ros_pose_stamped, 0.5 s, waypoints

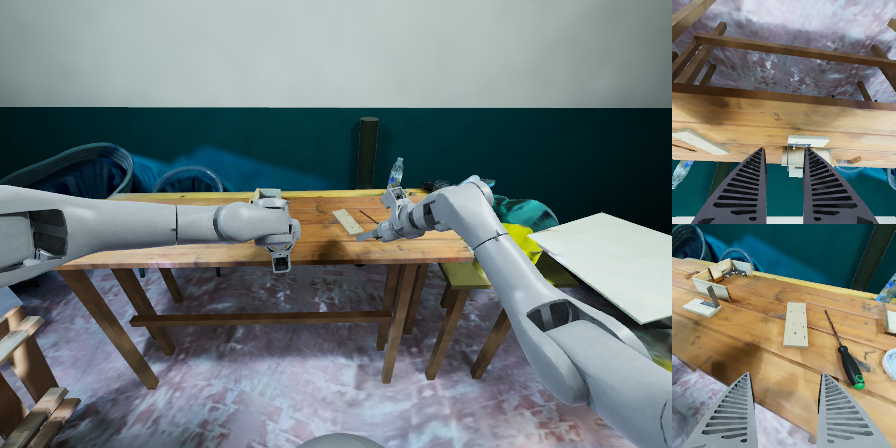R 604 -97 86, 65 34 -68, 46 -89 0, 89. L 564 177 103, 75 11 -65, -15 99 0, 49. Base. Camera -105 27 597, 83 -1 -55, -1 -100 1
right_pose: {position: {x: 0.6043, y: -0.0974, z: 0.0862}, orientation: {x: -0.890, y: -0.216, z: -0.389, w: 0.095}}
right_gripper: {position: 0.0890}
left_pose: {position: {x: 0.5642, y: 0.1775, z: 0.1029}, orientation: {x: -0.071, y: 0.905, z: 0.031, w: 0.419}}
left_gripper: {position: 0.0492}
base: {forward: 0.0000, left: 0.0000, turn_left: 0.000}

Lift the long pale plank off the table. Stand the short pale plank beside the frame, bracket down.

right_pose: {position: {x: 0.6043, y: -0.0971, z: 0.0861}, orientation: {x: -0.890, y: -0.215, z: -0.389, w: 0.095}}
right_gripper: {position: 0.0896}
left_gripper: {position: 0.0503}
base: {forward: 0.0197, left: 0.0135, turn_left: -0.014}
